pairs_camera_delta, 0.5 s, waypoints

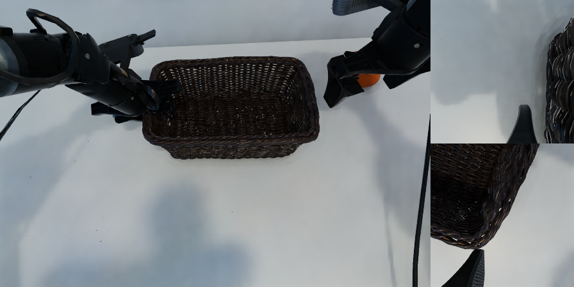R 214 -81 428, -10 41 91, 93 -29 23, 100. L -109 -62 550, 31 17 94, 94 -21 -27, 55. Camera 506, -3 -51 -86

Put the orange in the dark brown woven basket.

R: position x=+74 y=-80 z=+91 rotation rx=+3.3 ry=+0.1 rz=-8.7 | L: position x=-25 y=-9 z=-61 rotation rx=+0.5 ry=+0.2 rz=+0.2 grip=+16
